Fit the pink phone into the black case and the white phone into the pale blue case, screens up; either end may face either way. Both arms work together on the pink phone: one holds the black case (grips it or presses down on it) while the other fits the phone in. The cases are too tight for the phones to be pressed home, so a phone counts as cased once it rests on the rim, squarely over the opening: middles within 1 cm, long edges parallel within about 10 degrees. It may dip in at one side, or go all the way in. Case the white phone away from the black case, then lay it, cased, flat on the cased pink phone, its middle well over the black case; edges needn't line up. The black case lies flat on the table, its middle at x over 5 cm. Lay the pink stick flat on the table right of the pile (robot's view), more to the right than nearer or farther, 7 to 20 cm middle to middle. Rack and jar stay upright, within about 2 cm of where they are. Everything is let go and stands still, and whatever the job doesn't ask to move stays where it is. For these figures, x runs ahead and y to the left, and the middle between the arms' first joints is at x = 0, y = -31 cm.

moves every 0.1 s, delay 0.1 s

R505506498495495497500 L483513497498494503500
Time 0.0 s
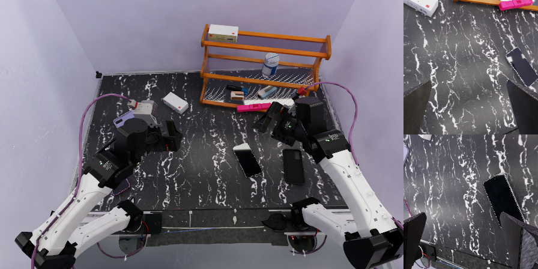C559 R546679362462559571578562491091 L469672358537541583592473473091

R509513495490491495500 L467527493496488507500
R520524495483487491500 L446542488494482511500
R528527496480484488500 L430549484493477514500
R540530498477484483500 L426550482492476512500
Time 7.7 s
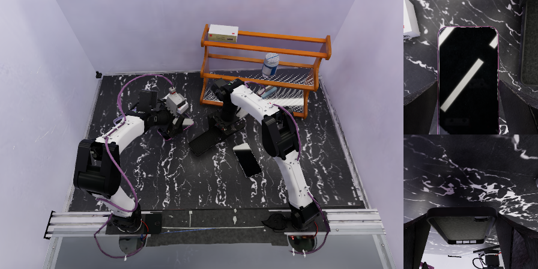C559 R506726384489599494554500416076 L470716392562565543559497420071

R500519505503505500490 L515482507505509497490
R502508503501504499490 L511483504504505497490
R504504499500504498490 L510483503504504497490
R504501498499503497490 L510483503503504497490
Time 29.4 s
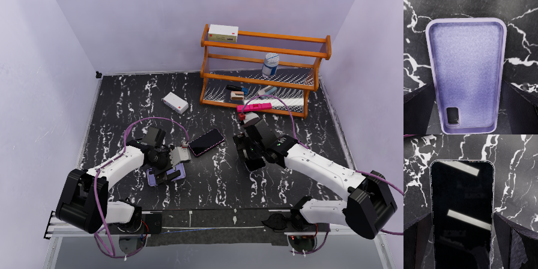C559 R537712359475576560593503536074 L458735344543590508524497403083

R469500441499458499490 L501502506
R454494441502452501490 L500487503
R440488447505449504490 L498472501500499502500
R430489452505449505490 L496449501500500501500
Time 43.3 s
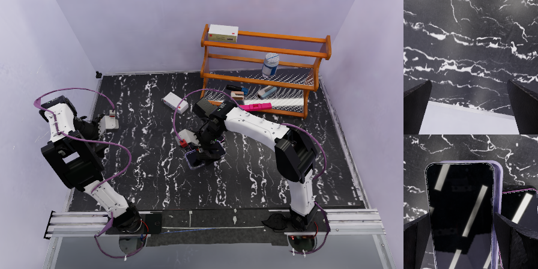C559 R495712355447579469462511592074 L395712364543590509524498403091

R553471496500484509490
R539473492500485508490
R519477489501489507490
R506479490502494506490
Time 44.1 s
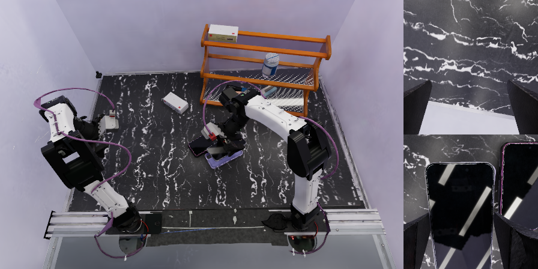C559 R512710362449578465450506586074 L395712364543590509524498403091

R499479487500498505490
R499479487500498505490
R499478487500498505490
R499479486500498505490
R499479486500498505490
R499479486500498505490
R499479486500498505490
R499478486500498505490
R499480488499499505490
R499484490499499504490
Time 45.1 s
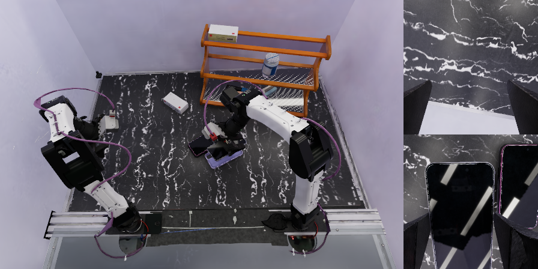C559 R512708361447578466449503586074 L395712364543590509524498403091

R499491491497499502490
R499494491497499501490
R500494491497499501490
R500494492497500501490
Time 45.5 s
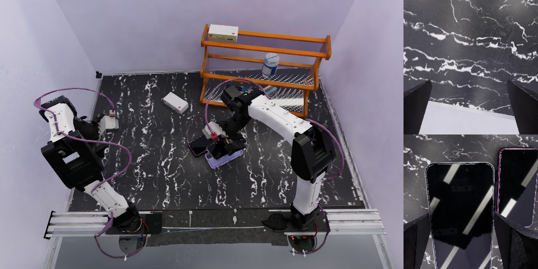C559 R512707361446577467449502586074 L395712364543590509524498403091

R500494492497500501490
R500494492497500501490
R500494492497500502490
R500494492497500501490
R500494493
R500495493
R500495494
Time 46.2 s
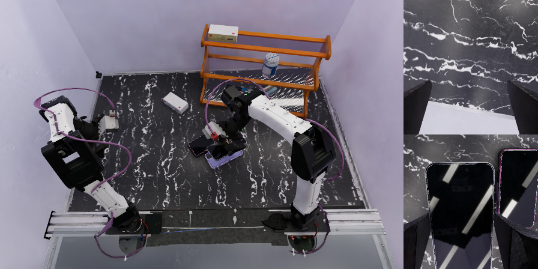C559 R512706361446577466449502586074 L395712364543590509524498403091

R500495495
R500495495
R512494498498502501490 L513502501501498502460
R524494501498505502490 L526504502502496504460
R549495511500509499490 L548505501502495505465
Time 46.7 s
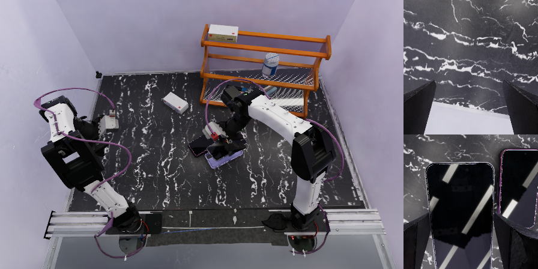C559 R513707360446577466449503586074 L396713364543590509525498403067

R572497523503514496490 L564502501503495506492
R581495530504516496490 L572499501504493507495
R584496531504516496490 L574500500503491506500
R582497533503515496490 L575503500502488506500
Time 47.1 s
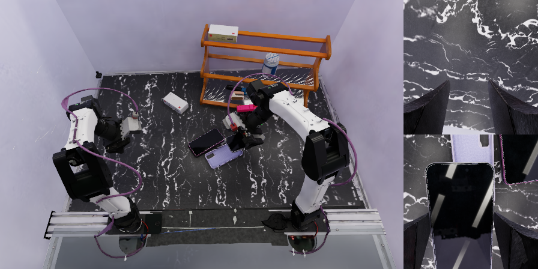C559 R533705369441578477465501593074 L417714364540591510524500403045

R580498535503515496490 L575504500501487505500
R580498535502515496490 L577505503501485505500
R579498536502515496490 L577505507501484505500
R574502531500514496490 L579502508502483504500
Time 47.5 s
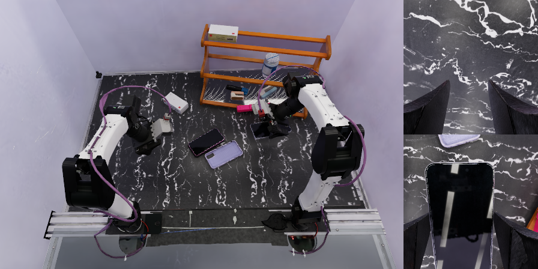C559 R558704381439579493485497599074 L444715362536593509526499403045

R570504525499514496490 L581500509503483503500
R551503517498510497490 L582499510504483503500
R536501512498507498490 L584498510505484502500
R518501508499504499490 L579500503503485504500
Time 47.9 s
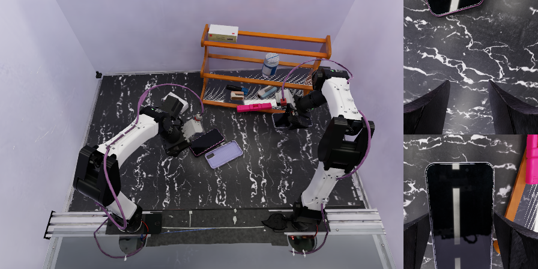C559 R579704389440580505501494600074 L470716360531595508531498405045

R508501507499502500490 L575503496500485506500
R503501505 L574503496500486506500
R503501505 L575503495500486506500
R503501505 L569503496501487506500
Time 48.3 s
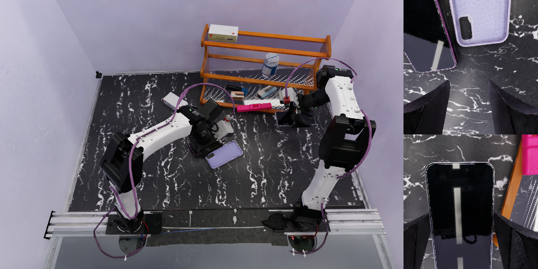C559 R581703391440580507503494600074 L495718358526596508538497407045

R503502504 L563502497501488506500
R503502504 L545501498501490505500
R503502503 L530499501502492504500
R503502503 L517498502502496501500
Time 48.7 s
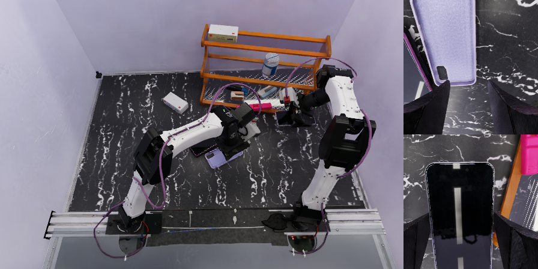C559 R581703391440580507503493600074 L517720357523597507544497410045

R503502503 L513496504503499498500
R503502503 L510496504504500497500
R503502503 L508497503504500498500
R503502502 L507497503504500498500
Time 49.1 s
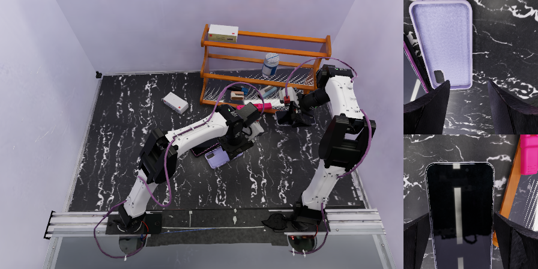C559 R581703391440580507503493600074 L519720357522597507546496411045

R502501500 L507497504504500498500
R502500499 L507497504504500498500
L507497503504500498500
L507497503504500498500
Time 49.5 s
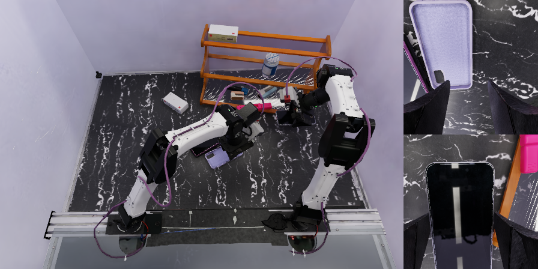C559 R582704392440580506503494600074 L519720357522597507546496411045

L507497503504500498500
L507497504504500498500
L507497504504500498500
L507497504504500498500
L507497504504500498500
L507497504504500498500
L506497503504500498500
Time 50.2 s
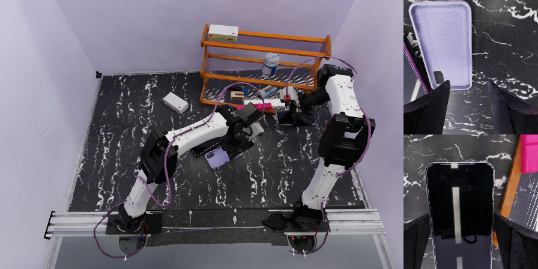C559 R582704392440580506503495600074 L519720357522597508545497411045

L504498503503500499500
L502498503
L500498502
L499498502
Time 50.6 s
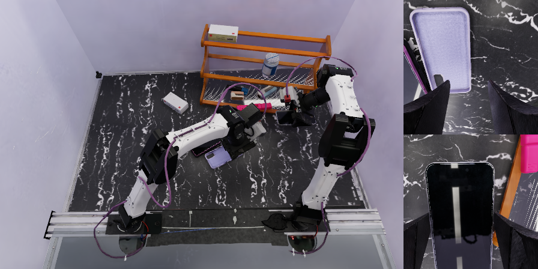C559 R582704392440580506503495600074 L521719357523597510545498411045

L500498502
L500498502
L500498502
L500498502
L500498502
L500499501
L499499501
hold
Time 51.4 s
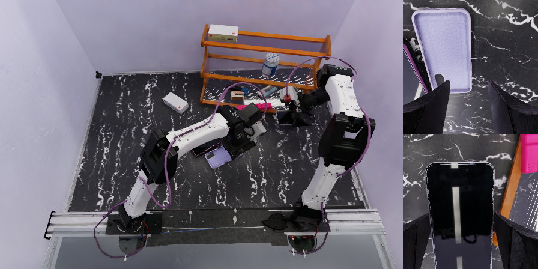C559 R582704392440580506503495600074 L521719358524597510545498411045

L503509502502499497500
L506518503503498495500
L505538500502499497500
L502549496501499499500
L501540497501500500500
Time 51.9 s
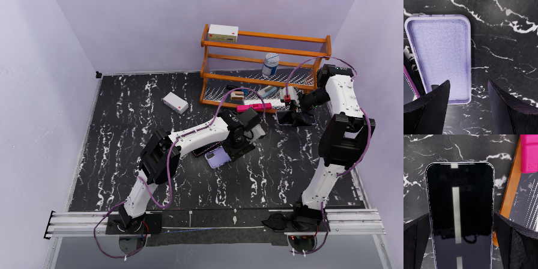C559 R582704392440580506503495600074 L522727358525596511546498411045

L499533498500500500500
L498526500
L496525499
L495515498
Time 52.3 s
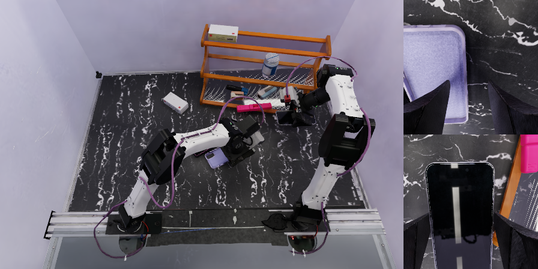C559 R582704392440580506503495600074 L523734357526596512545499411045

L494506498498500503500
L494505498498500503460
L494505498498500503460
L494505498498500503467
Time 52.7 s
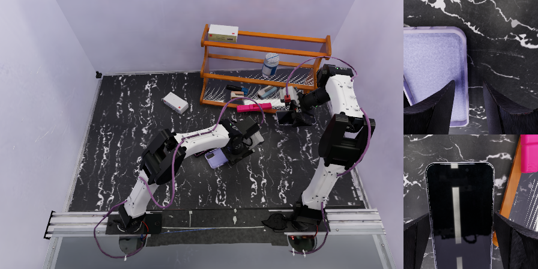C559 R582704392440580506503495600074 L522735357526596513546500411018

L494505498498500502500
L494505498498500502500
L495505497
L495505497
L494505498
L494505498
L494505498
L495505497
L496491492499499502500
L498477486
L507475474498503502500
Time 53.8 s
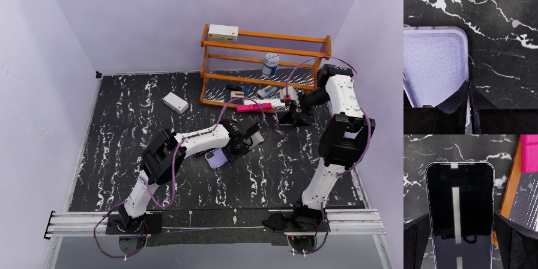C559 R582704392440580506503495600074 L522735357525596512546500411001

L517475464499507501500
L526483456500513500500
L527494452500517501500
L525499456500516500500
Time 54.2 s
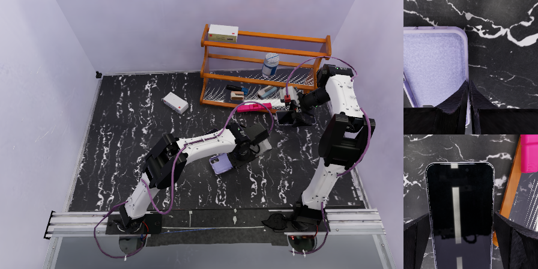C559 R582704392440580506503495600074 L527730346524597508538499408001

L524502462499514499500
L516512477500509499500
L510519488501505499500
L505520498501502498500
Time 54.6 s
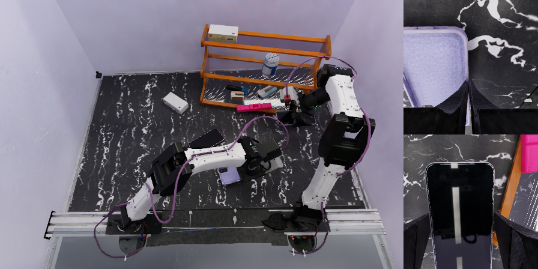C559 R582704392440580506503495600074 L534732335524597505526499404001

L502520503
L500509503
L500500503
L501500502501500499524
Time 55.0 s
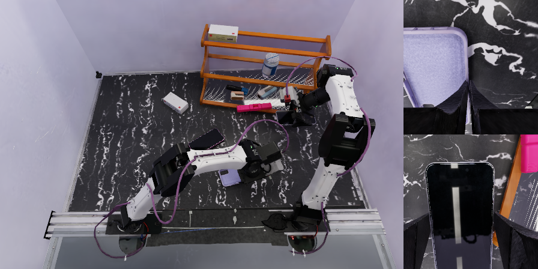C559 R582704392440580506503495600074 L534735334524597505526499403001

L501501502501500499524
L501501502501500499520
L500501503
L500501503
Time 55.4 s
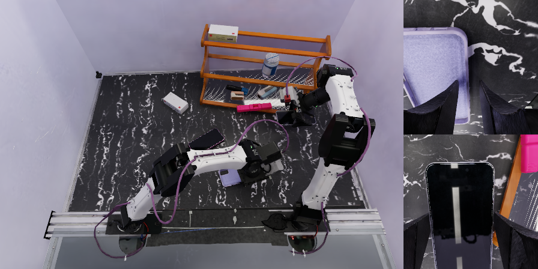C559 R582704392440580506503495600074 L534735334524597505526499403024

L500501503
L500501503
L500501502
L500501502
R486501499502499501490 L497482500
R473502498504498502490 L493463498500501501500
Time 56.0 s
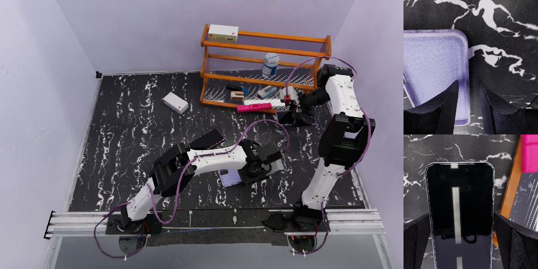C559 R582704392440580506503495600074 L535735335525597505526499403024

R457505492504496501490 L485439499499501501540
R444504487504494500490 L480417501499502499540
R434499484505493500490 L461431503500502495540
R432497484506494501490 L442452504501503492530
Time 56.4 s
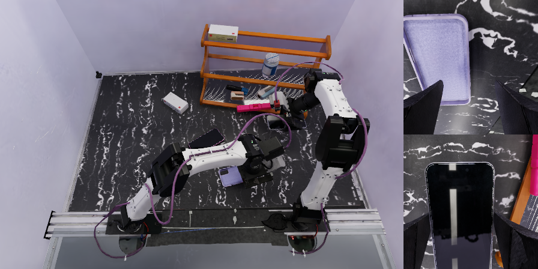C559 R571708389440580502498497600074 L533724334524597505525499403064

R433501483505494500490 L418476502500502495525
R434504483504495499490 L413489501500503496513
R434505484504495499490 L415492500499503497500
R434506484504495500490 L414493497499504498500
